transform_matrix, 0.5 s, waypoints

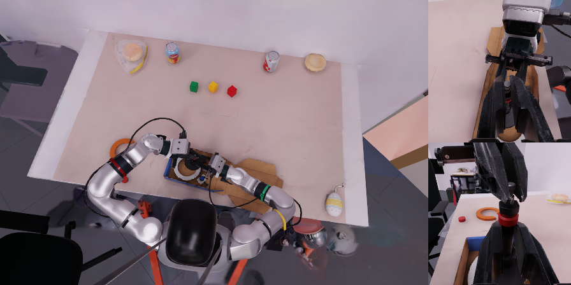R 280 49 153, 30 95 5, 95 -30 4, 13. L 276 41 196, 3 -85 -53, -100 2 -8, 7. Camera 2 -39 1057, 36 2 -93, 10 -99 2
right matrix: -0.054 0.953 0.298 0.280 -0.032 -0.300 0.953 0.049 0.998 0.042 0.046 0.153; gripper: 0.013
left matrix: -0.075 -0.997 0.027 0.276 -0.534 0.017 -0.845 0.041 0.842 -0.078 -0.534 0.196; gripper: 0.007

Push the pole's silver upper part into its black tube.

right matrix: -0.087 0.952 0.293 0.280 -0.068 -0.300 0.952 0.050 0.994 0.063 0.091 0.173; gripper: 0.000
left matrix: -0.057 -0.998 0.020 0.276 -0.554 0.015 -0.833 0.045 0.831 -0.058 -0.553 0.184; gripper: 0.000
